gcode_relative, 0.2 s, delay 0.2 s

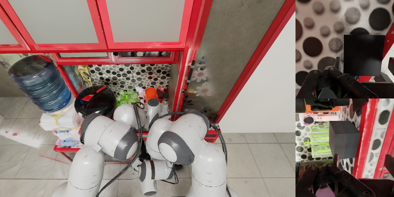R 395 28 47, 94 15 -31, -31 -5 -95, 80. L 523 -71 18, 4 -6 -100, -90 -43 -1, 83. Camera -43 -24 1075, 63 1 -78, -1 -100 -1

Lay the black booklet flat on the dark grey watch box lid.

T1 G91 G1 X0.0 Y0.0 Z0.0 A0.0 B0.0 C0.0 S79.6
T2 G91 G1 X0.1 Y0.7 Z0.1 A0.0 B0.0 C0.0 S83.6
